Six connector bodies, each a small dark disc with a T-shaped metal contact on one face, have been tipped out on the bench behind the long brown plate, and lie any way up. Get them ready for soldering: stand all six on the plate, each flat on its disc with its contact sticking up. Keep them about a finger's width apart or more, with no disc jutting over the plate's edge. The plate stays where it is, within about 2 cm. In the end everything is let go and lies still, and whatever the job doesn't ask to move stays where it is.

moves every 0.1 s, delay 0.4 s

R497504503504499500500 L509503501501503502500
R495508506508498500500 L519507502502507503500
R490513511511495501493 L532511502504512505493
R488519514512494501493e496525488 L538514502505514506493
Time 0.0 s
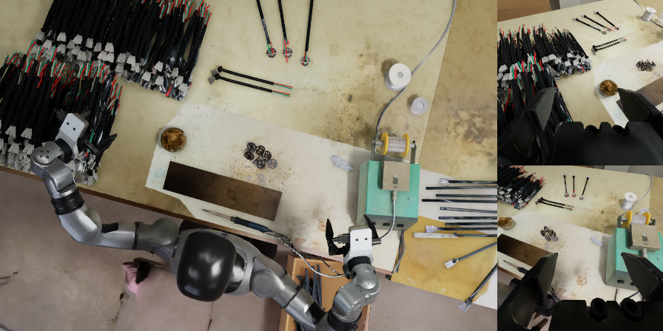C584 R554805256492562578600502509082e545800190 L411808311558556559573496432082e403799249

R487518515511494500500e495524489 L537513502505513505500
R485518516512492499495 L538513501505514505495
R483517518513490498500 L539513500505514505495
R485518516512491498500 L537512499505513505500
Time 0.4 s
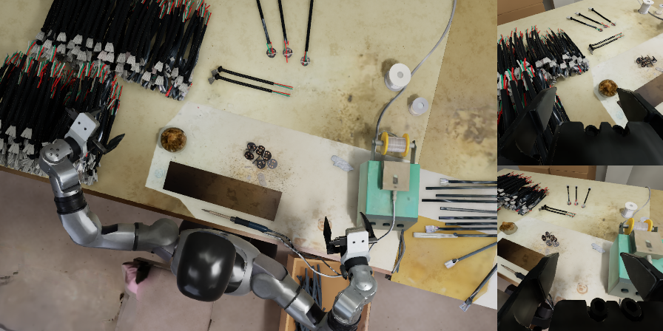C584 R552807257491554584599501511079e545805189 L416810312559557557569500428079e403799248

R485519518510491496495 L538512499506514505494
R485520518510490495495 L540513498506515506495
R486519517509490494500 L537511498506514505500
R485520517507488493495 L537511496506514505495
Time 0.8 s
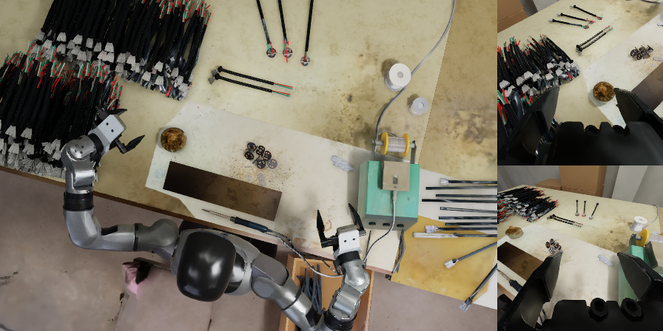C584 R547813263482538591598499520072e544817186 L430816312564559549555510417072e403799247

R483520517506487491495 L537512496506514506495
R485518516506488491500 L535512496506513506500
R485518515504487490495 L534512495507513506494
R485517515503486489495 L535512494507513506494
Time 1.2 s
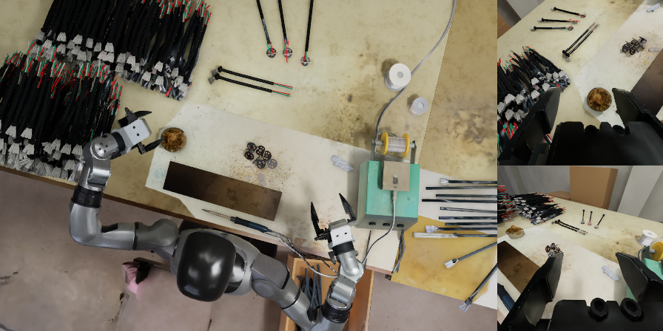C584 R543819268475527593595492529066e543827188 L443821311567561542540518410066e403800249

R487515514502488490500 L534511494507513506500
R488515513500488489500 L533512494507513506495
R487514512500487488500 L533512493507513507495
R489512511500488488500 L532511493507512506500
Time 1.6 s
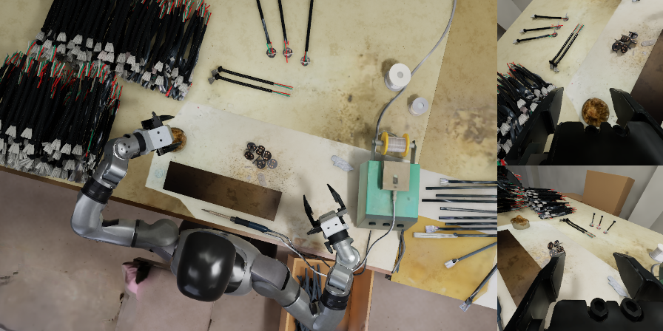C584 R538826274463524590589481542060e544832192 L455827309569564534523524406059e403802254

R489512511499488487493 L530511493508512506495
R488512512497487486493 L531512492508512506500
R490509510498490488500 L526509493507510505500
R491510510497489487500 L523509494506509505491
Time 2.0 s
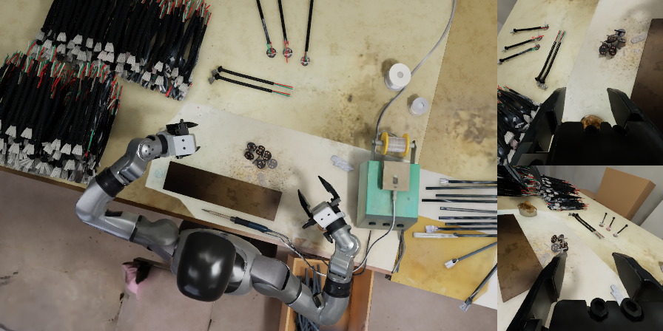C584 R534831278454529584579471554059e547833197 L467833305570567525505530405053e405804262

R490510511496487485500 L522509494506509505491e514500517
R490510512495485483494 L523509493506509505495e515499517
R490513511494486483494 L519510493505508505500
R492512510494487483489 L516510494504506504500
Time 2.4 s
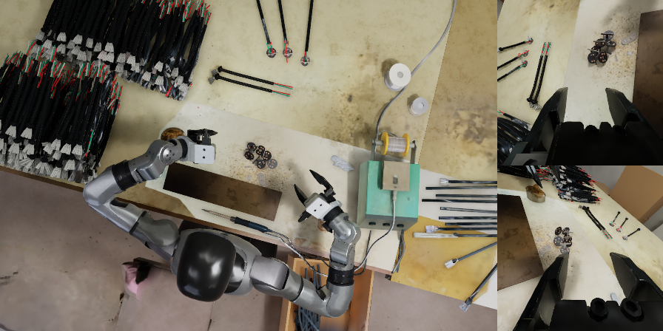C584 R530836281448538576567463564052e551830203 L478838302569570519489536407047e410807270

R492511509494487483491 L514505496505505503500
R494511508493488484495 L512502498505505502500
R495510507493489484500 L511501498504505502500
R497509505494491485500 L510501499504504501500
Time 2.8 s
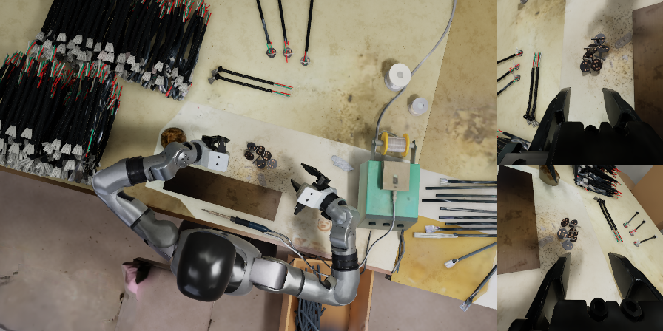C584 R527840285444552564547457577046e555826211 L485843298566573514477539411041e415808276

R499508505495493486500 L509500499504503501500
R500506504496494488500 L507499500504502500500
R499503505496494489500 L507498499504503501500
R498502506496493489500 L508498499504503501500
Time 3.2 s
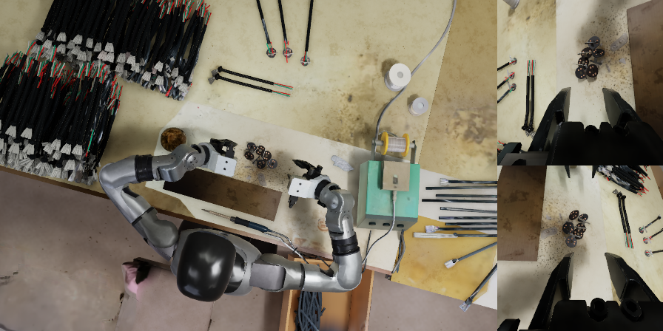C584 R523843288445566551527456586039e557822220 L489846296565575512470540413041e418809279

R499502506496493488500 L508498499504503501500
R500501504498495491500 L506497500503502500500
R502500503500498495500 L504496501503502499500
R502496503 L503495502503501499500
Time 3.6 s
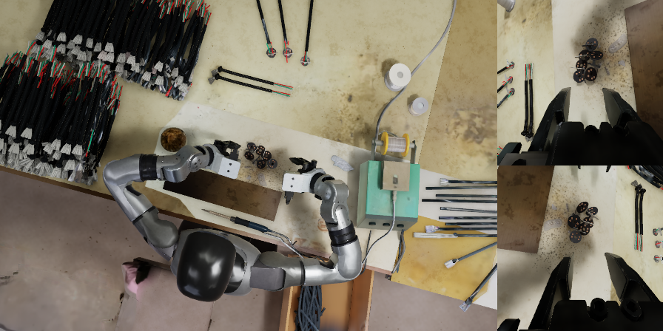C584 R523846289450575543515458590039e557820226 L491847296564576512468540414041e420810280

R501494503 L503495501503501499500
R500493503503499499500 L502495501
R500493503503499499500 L502495501
R500493503 L502496501
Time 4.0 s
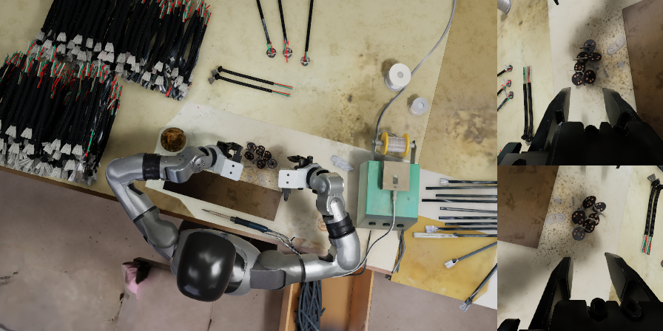C584 R522848289455582536505462592039e556820231 L492848295563577511465541416041e422810282

R500495502 L502497501
R501497501 L502497501
L501498500
hold
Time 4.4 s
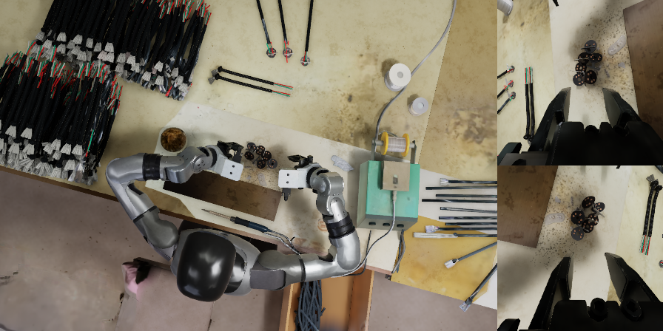C584 R522848290455582536504462592039e556820231 L492847295563576511465542416041e422810282

hold
hold
hold
R502500499 L504502500498500501500
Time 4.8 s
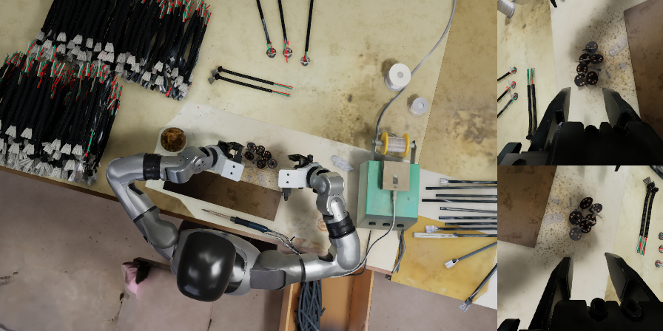C584 R522847290455581537504460592039e556820231 L493847295564576512464543417041e422809282

R505500497501501500500 L509504499496500502500
R511501493503501500500 L519509498490501504500
R514500490505500501500 L526514497486501507500
R508498493504499502500 L518511499489500506500
R507496495505499502500 L514510501490499506500
R509497494504500502500 L513510499490500505500
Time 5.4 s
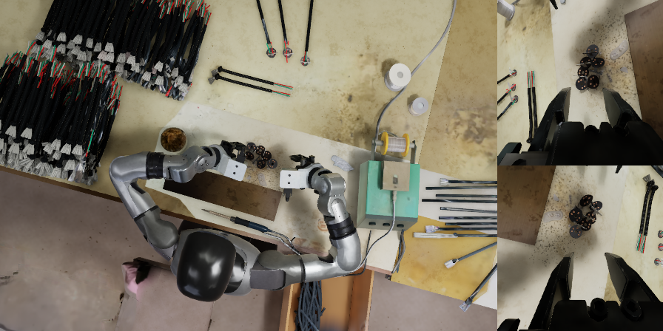C584 R523846290456581538504460591039e556819230 L495846295564576511464542417041e424810283

R511499492504500502500 L518510497490501505500
R508497495504500502500 L513508500492501504500
R507497495504500501500 L510506501493501504500
R507498495503500501500 L508505501493501504500
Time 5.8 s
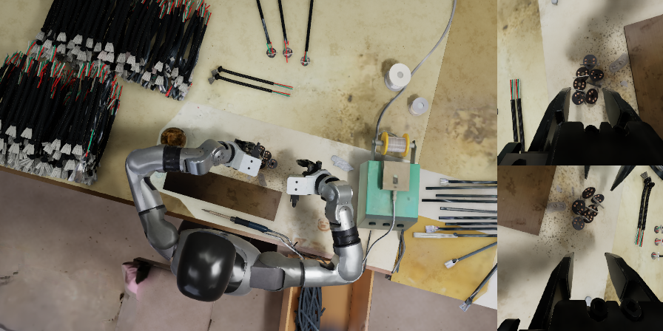C584 R529847287456579542505455589039e557819224 L503850294558581498460527413041e434811287

R506498495503500501500 L507504500494501503500
R505497497503500502500 L506504500495500503500
R505498496 L505503499495501502500
R505499496502500502500e499495493 L504502499495501503500
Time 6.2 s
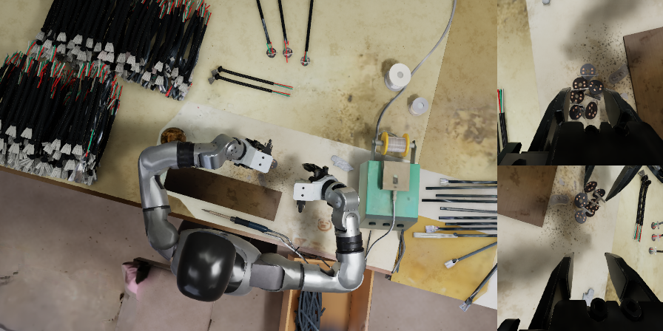C584 R532847284456578545506452588039e557818219 L508853293554584489457515411041e442812288

R505499496e499495493 L502501500495501503500
R503499497 L501501499497501502500
hold
hold
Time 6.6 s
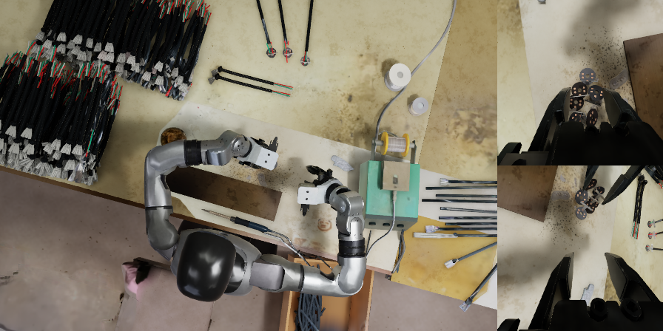C584 R535847283456576548506449586039e557818217 L510855293551584483457508410041e446812289

hold
hold
hold
hold
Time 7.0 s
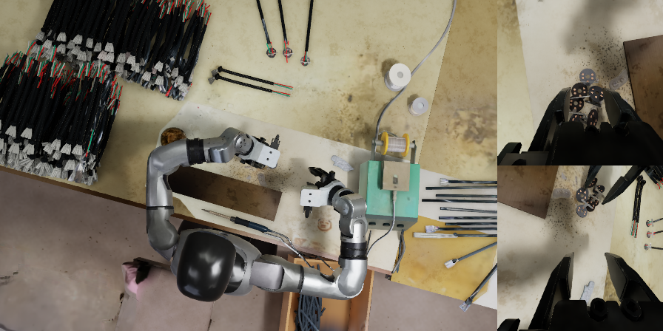C584 R536846282455575549506448585039e557817215 L510855293550585480456504410041e447812289

hold
L504505498499500501500
L506511496498499502500
L507514496
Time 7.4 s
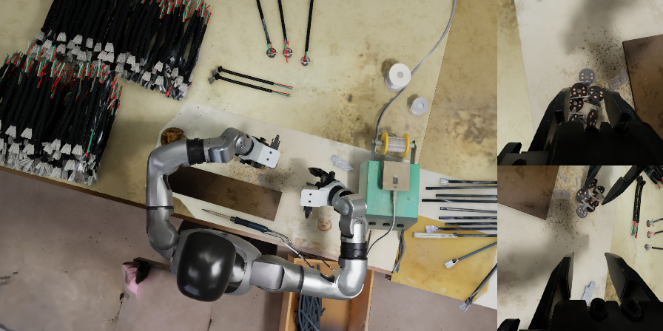C584 R536846282455575548507449586039e557817215 L510855293549585480456504410041e448812289

L505516498
L503513499
L503510500
L502506500
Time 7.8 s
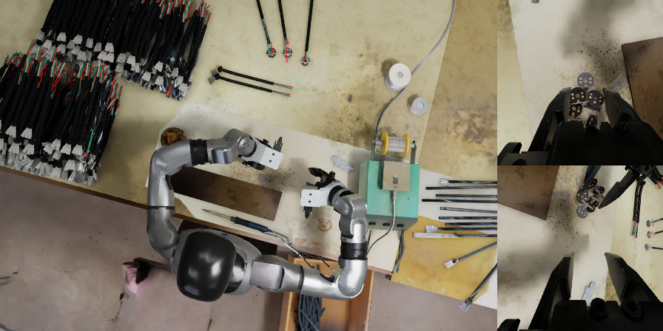C584 R536846282455575548507449586039e557817215 L512857291548585478455502411041e449813289

L501505500
L500504500500499501460
L500503500500500501460
L499503500500500500471
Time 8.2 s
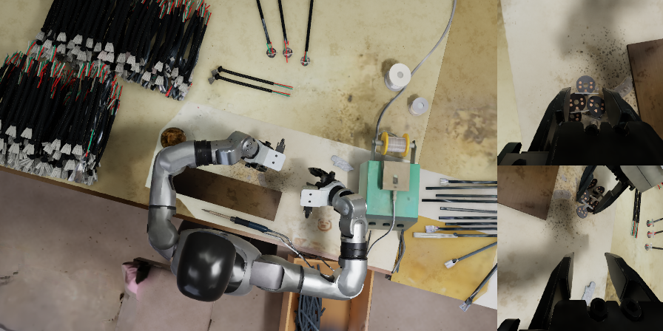C584 R536846282455575548507449586039e557817215 L513860291548585478456501410041e451815288

L499503500500500500471
L499503500500500500471
R498501501502496495500 L498498501
R496501502503493491500 L498494501
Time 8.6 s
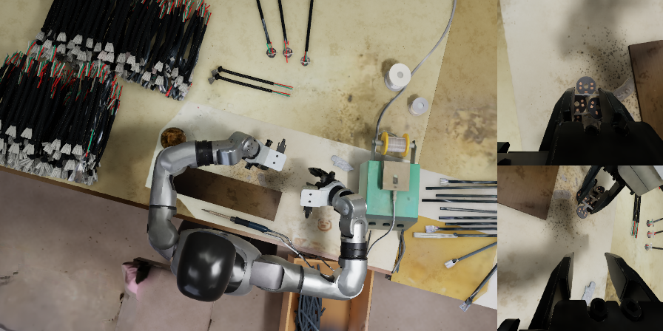C584 R536846282455575548507449586039e557817215 L514861291548585478456501410030e452815288

R491504504504488485500 L493485500
R485506505503486482500 L489476499500501500490
R478508506503485481500 L479475496499503500490
R475512507503485481500 L473480491498505500490
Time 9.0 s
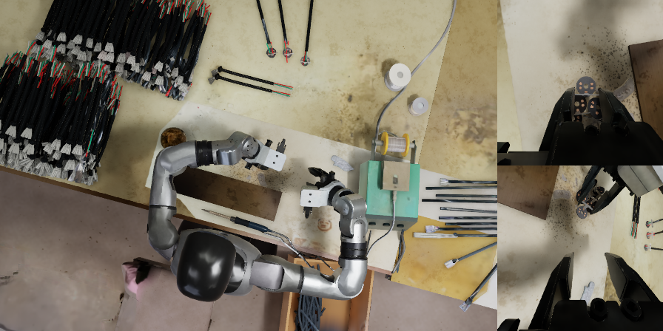C584 R536846283455575549504447585039e557817216 L514861291548585478456502410030e451815288

R473513507502486482486 L466487487498506500490
R474512508502487483486 L464491485498508499490
R480511506501491486493 L471495486498508499490
R481511506501492487486 L471497486498508499490
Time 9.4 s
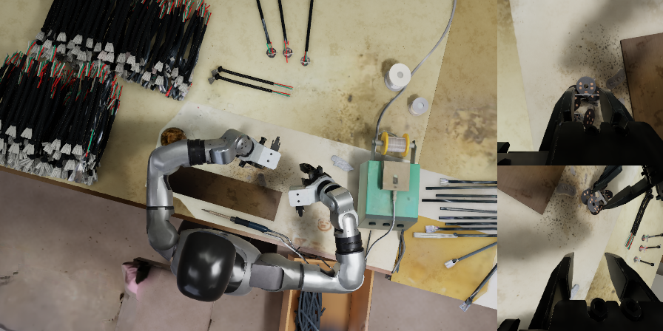C584 R530846285463580547479444580039e557816220 L508855292547586479456502410030e446811288

R480510507502491486486 L468497486499508499490
R480508508502491487492 L467497488499508499490
R482508507502491486500 L468497486499510499490
R482508507503490486500 L465497488499509499490
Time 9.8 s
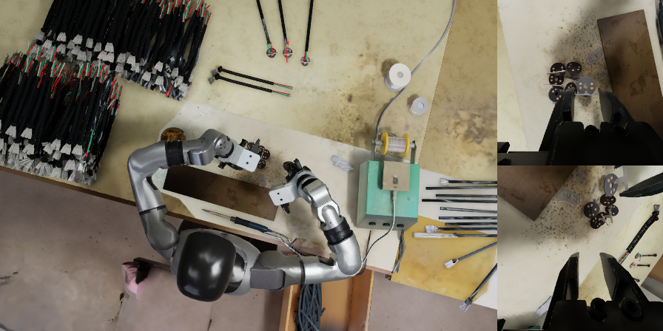C584 R522849288471584545457446573023e557819229 L495852289545586475451501413030e434809287

R482507507503490487500e492494523 L466497489499508500490
R485507507503490486500e492491522 L467498488498509500490
R486507506503490486500 L467500488498509500490
R488508505503490487500 L469501490499508499490
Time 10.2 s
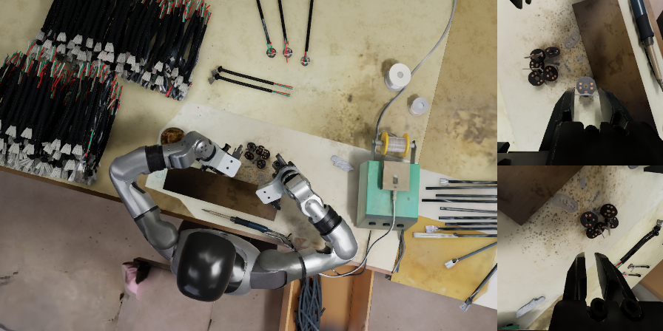C584 R516851290477587544444451567013e555821236 L484852286544585471445500416030e424808283

R492506505503490487500 L475503490499508499490
R495504505504491488500 L480504492499507500490
R496503505503492489500e495488510 L484504493498506500490
R497503504503493491500e496486508 L486504495498504500490
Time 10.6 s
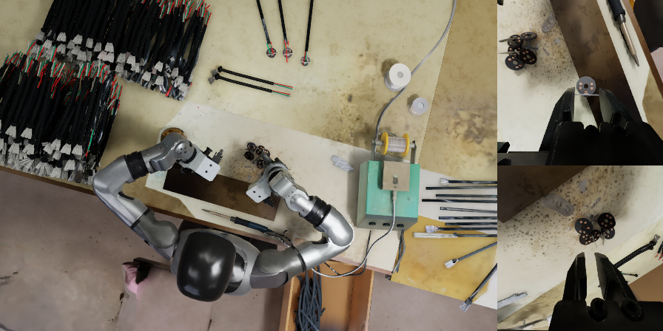C584 R510853293486588545428460556013e552819245 L470851283541585467439499421029e414808275

R497503503502495494500 L490503496
R498505501501495494500 L492504497499502500490
R498502503503493492500 L493505496
R498501504504491490500 L492506496498503500490
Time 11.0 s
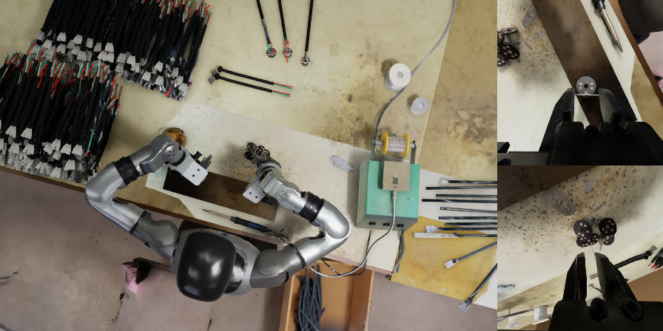C584 R508854294493588547418468547013e550818248 L463852281539585464433499426029e409808270

R499502504504491489500e496489507 L492506497498502500490
R499501503503494492500e496488505 L495504498
R499501503503493491500 L497504498498501501490
R500503502503491490500 L498504498
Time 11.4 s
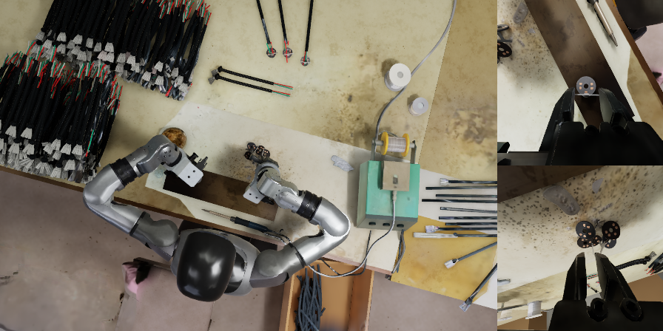C584 R509856294496588547413474542013e549815250 L460854280538585463431499428029e408808268

R498500503503492491500 L498503498
R498499502502495495500 L498502498
R497498502502498498500 L499502498
R498498502502498499500 L499501498
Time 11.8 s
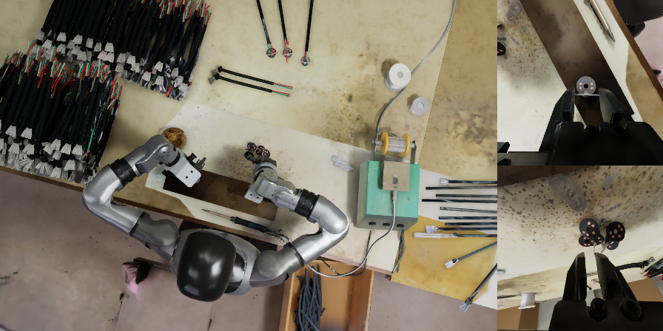C584 R509857295501587549409481536013e548812251 L459855280537585462429499429029e408808268

R498498503 L499501498
R499498502 L499500498
R498499502
R498499501
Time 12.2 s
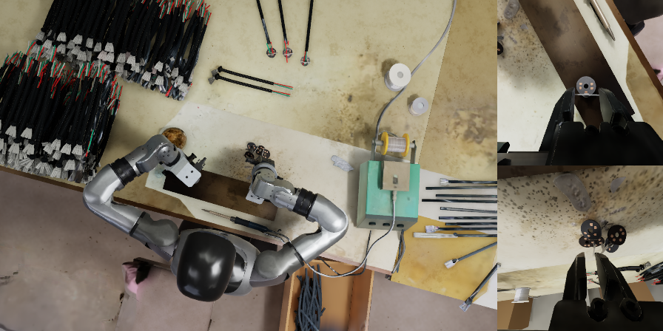C584 R509857295503586550406486530013e548812252 L459856280537585461429498429029e408808268

hold
hold
hold
hold
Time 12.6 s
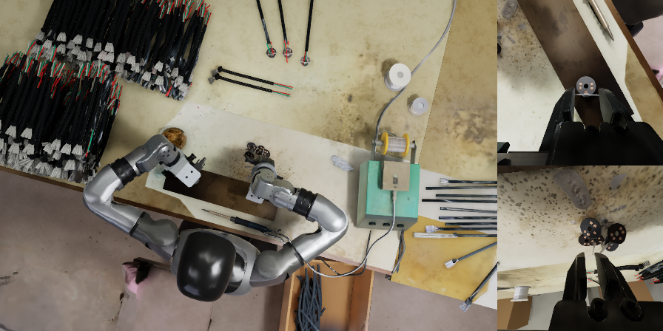C584 R509857296503586551405486529013e548812252 L459856280536584461429498429029e408808268

R498505506503501502500 L500506499
R496510511506501504500 L501511498
R497513512505501504500 L501512499
R500513511502501502500 L501509500
R501511508 L501506500
R501510505 L500505501
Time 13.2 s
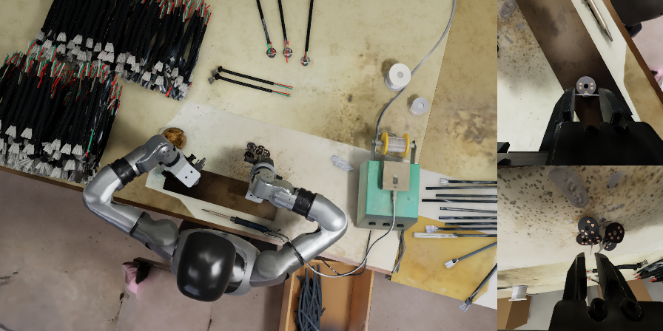C584 R508858297502585553405485528013e547812253 L459857279537584460430496429029e408808268

R502507503 L500503501
R501505502 L500502501
R501503500500500500487 L501502500501501500514
R500502499500500500487 L501502500501501500511
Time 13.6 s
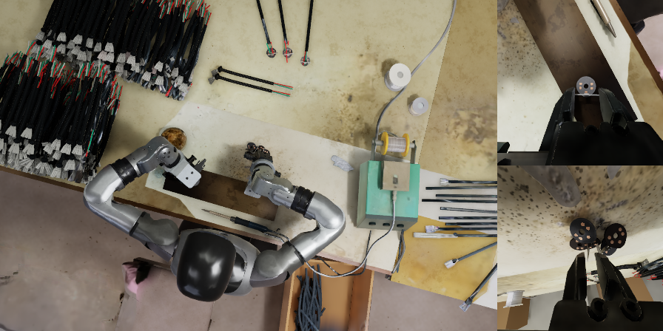C584 R507861300500583556406481528013e547815253 L459860279537584460430496429029e408809268

R500502499 L501502500501501500508
R501502499
hold
hold
